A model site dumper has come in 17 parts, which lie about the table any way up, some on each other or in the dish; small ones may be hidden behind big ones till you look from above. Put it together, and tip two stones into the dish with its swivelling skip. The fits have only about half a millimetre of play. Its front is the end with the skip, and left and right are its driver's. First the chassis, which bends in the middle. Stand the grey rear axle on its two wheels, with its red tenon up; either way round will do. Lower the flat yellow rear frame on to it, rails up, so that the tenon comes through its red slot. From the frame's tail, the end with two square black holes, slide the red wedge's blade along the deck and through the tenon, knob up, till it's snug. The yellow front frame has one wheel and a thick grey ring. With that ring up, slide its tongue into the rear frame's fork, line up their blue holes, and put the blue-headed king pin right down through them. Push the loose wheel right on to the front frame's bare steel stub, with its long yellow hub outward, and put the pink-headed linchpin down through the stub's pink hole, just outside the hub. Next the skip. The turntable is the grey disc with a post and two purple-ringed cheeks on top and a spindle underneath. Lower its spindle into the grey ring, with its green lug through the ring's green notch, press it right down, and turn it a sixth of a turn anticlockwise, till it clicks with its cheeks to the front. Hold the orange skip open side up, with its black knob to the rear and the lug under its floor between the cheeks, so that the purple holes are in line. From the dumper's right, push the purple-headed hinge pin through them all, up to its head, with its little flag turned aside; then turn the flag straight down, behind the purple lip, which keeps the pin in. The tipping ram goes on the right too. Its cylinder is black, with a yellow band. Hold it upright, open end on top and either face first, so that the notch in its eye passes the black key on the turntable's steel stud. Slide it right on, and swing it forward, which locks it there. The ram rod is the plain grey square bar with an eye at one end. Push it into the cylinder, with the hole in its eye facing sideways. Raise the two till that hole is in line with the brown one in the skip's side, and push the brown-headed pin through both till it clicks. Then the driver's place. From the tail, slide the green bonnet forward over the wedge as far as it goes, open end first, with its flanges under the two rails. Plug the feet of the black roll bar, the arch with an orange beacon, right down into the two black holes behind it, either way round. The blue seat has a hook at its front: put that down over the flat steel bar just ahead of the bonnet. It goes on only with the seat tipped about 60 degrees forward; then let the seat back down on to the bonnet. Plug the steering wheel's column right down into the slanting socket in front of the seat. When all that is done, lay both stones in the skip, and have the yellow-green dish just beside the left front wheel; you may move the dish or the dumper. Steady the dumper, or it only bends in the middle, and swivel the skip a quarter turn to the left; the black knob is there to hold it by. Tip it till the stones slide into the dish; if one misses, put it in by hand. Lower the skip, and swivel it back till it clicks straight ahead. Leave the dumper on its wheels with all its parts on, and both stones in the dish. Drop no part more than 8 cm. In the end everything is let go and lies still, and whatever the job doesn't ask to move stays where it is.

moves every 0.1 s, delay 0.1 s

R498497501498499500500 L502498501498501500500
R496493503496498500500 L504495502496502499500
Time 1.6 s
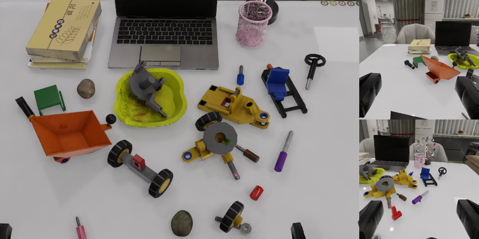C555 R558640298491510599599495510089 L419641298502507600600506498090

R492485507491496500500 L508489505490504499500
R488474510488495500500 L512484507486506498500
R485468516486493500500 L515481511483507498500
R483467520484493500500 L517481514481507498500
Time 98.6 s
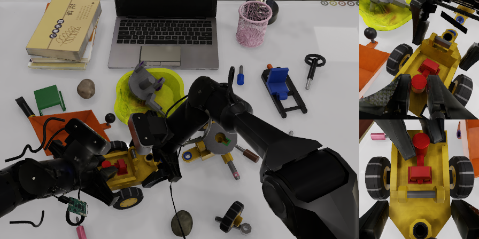C555 R479670338438575476465501594074 L464663333538576552574509433018

L498494495500500499508
R503500501 L495489491
R506500502 L491482486
R505500501 L487476481
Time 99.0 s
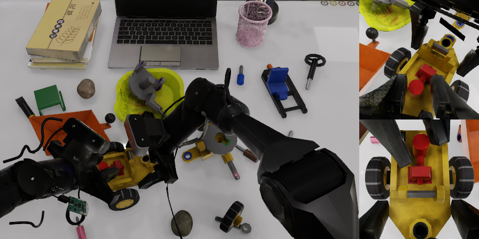C555 R477670338438575477465501594074 L464661333538576553575507435027

R504500501 L488479481
R504501501 L488484484
R504500501 L491492489
R503500500 L493497492
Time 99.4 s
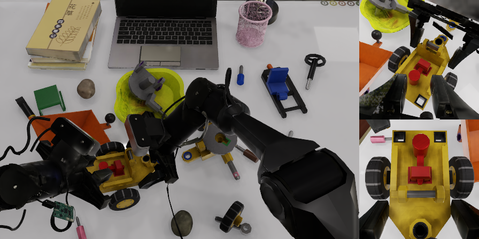C555 R477670338438575476465501594074 L462655329540575553575507434027

R502500500500500499514 L494499495
R502500500500500499510 L494500496
R507498502500500499505 L495499496
R513495504 L495499497
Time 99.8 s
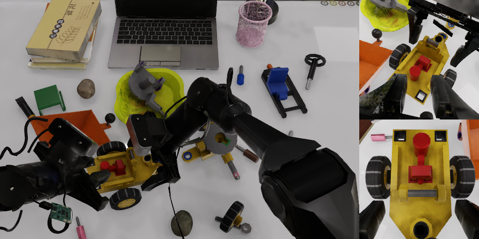C555 R478671338438575476465501594085 L462654328539576552575507434027

R516493506 L496500497
R516492506 L497500498
R514491505
R511490504
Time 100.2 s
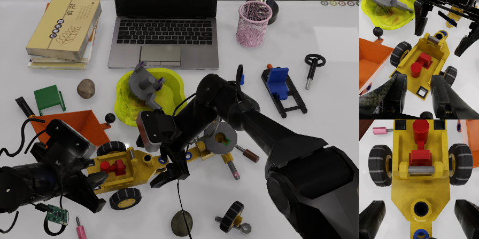C555 R484671340439575475465502594084 L461654327539576552574508433027

R509489503
R505491502
R505491502
R506491503
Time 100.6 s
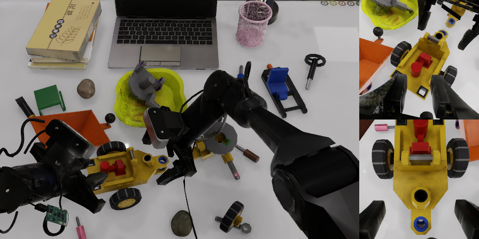C555 R486670340439575475465502594084 L461654327539576552574508433027

R507490503
R505490503
R503491502
R501491500
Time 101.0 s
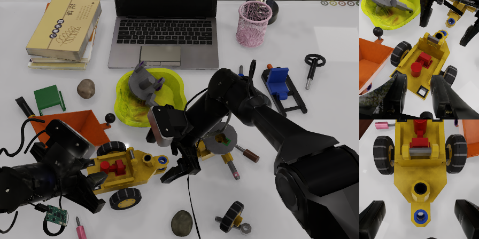C555 R488669341439575476466502594084 L461654327539576552574508433027

R500492500
R499492500
R499492500
R499493500
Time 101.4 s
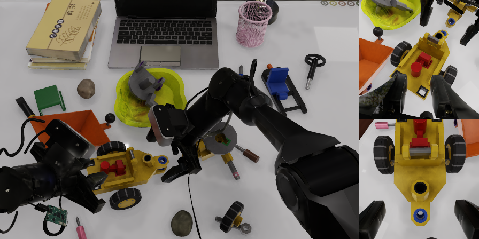C555 R488669341439575476465502594084 L461654327539576552574508433027

R499495499
R500497499
R500499498
R500499498
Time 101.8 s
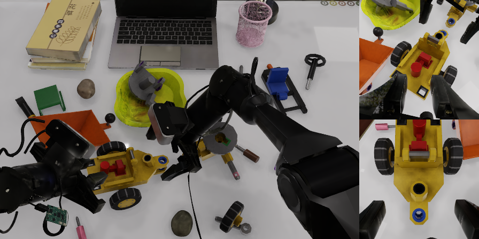C555 R488667342438575477465500594084 L461654327539576552574508433027

R500499498
R500499498
R500500498
R500500498
R500500498
R500500497
R500500497
R500500498
R503499499499501500500
R505498500500503499500
R513495504501508497506
R519494508503513495506
R526493515505518493500
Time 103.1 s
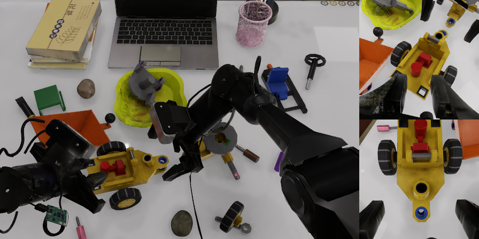C555 R491665340439576478469502595089 L461654327539576552574508433027

R530493522508522492500
R533493527511525492500
R534494527512526493500
R534493527513525493500
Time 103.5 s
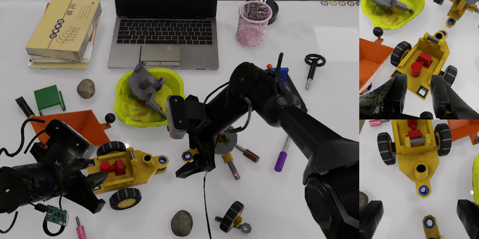C555 R500660342443582493488500599089 L461654327539576552574508433027

R534493526513525494500
R535494526513524494500
R536495526513524494500
R536500525514523495500
